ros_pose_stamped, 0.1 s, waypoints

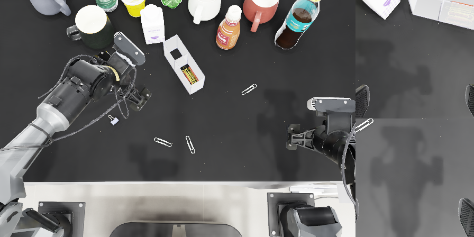R 197 -312 151, 41 -2 -91, -3 -100 1, 98. L 338 105 132, 34 -20 -92, -69 -72 -9, 98. Camera 54 -5 893, 24 -1 -97, -3 -100 0
right_pose: {position: {x: 0.1973, y: -0.3116, z: 0.1511}, orientation: {x: 0.978, y: -0.015, z: 0.210, w: 0.007}}
right_gripper: {position: 0.0980}
left_pose: {position: {x: 0.3381, y: 0.1048, z: 0.1320}, orientation: {x: 0.905, y: -0.374, z: 0.199, w: 0.031}}
left_gripper: {position: 0.0980}

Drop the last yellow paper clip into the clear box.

right_pose: {position: {x: 0.1979, y: -0.3113, z: 0.1513}, orientation: {x: 0.978, y: -0.013, z: 0.210, w: 0.006}}
right_gripper: {position: 0.0982}
left_pose: {position: {x: 0.3334, y: 0.1272, z: 0.1366}, orientation: {x: 0.912, y: -0.353, z: 0.206, w: 0.028}}
left_gripper: {position: 0.0986}
